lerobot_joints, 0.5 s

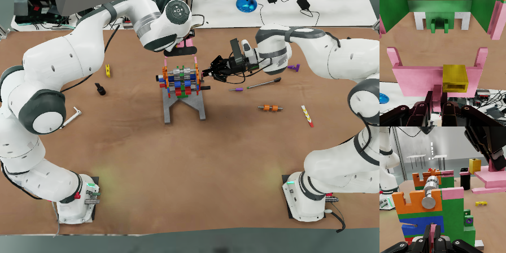R joints -16 14 45 -126 85 124 -128, 450 -70 293, -11 96 -27, 99 10 -6, 10. L joints -28 20 -25 -88 38 121 110, 572 47 370, 49 5 -87, -11 99 0, 13. Camera -177 3 1172, 39 0 -92, -1 -100 0
{"right_j1.pos": -16.4, "right_j2.pos": 13.7, "right_j3.pos": 44.7, "right_j4.pos": -125.6, "right_j5.pos": 85.3, "right_j6.pos": 123.6, "right_j7.pos": -128.1, "right_grip.pos": 11, "left_j1.pos": -27.5, "left_j2.pos": 19.9, "left_j3.pos": -24.7, "left_j4.pos": -88.0, "left_j5.pos": 38.3, "left_j6.pos": 120.6, "left_j7.pos": 110.3, "left_grip.pos": 15}

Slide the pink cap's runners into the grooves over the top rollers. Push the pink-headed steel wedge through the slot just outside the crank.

{"right_j1.pos": -16.4, "right_j2.pos": 13.2, "right_j3.pos": 44.7, "right_j4.pos": -125.7, "right_j5.pos": 85.2, "right_j6.pos": 123.4, "right_j7.pos": -127.4, "right_grip.pos": 0, "left_j1.pos": -27.5, "left_j2.pos": 19.9, "left_j3.pos": -24.7, "left_j4.pos": -88.0, "left_j5.pos": 38.3, "left_j6.pos": 120.6, "left_j7.pos": 110.3, "left_grip.pos": 0}
